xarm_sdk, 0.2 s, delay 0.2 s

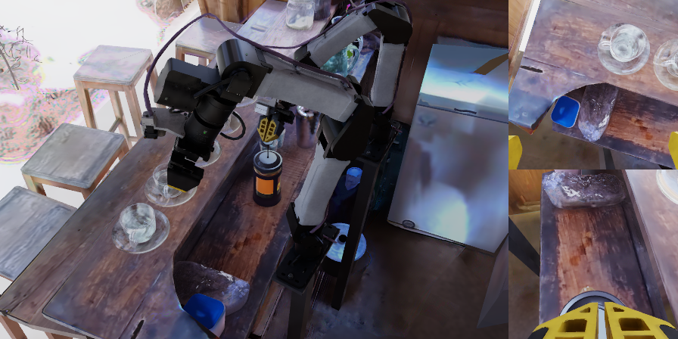R 247 18 243, -3 79 -61, 100 4 1, 4. L 212 402 479, 42 21 -88, 47 -88 1, 94. Camera -227 858 1080, 37 -60 -71, -85 -52 0
right.set_servo_cartesian([247.1, 18.3, 242.7, 179.3, -52.3, 92.9])
right.set_gripper_position(32)
left.set_servo_cartesian([212.4, 402.3, 478.5, 179.3, -28.3, 28.4])
left.set_gripper_position(844)

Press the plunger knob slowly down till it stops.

right.set_servo_cartesian([246.2, 17.0, 228.8, 180.3, -51.4, 91.6])
right.set_gripper_position(23)
left.set_servo_cartesian([212.3, 402.2, 478.7, 179.3, -28.3, 28.4])
left.set_gripper_position(850)
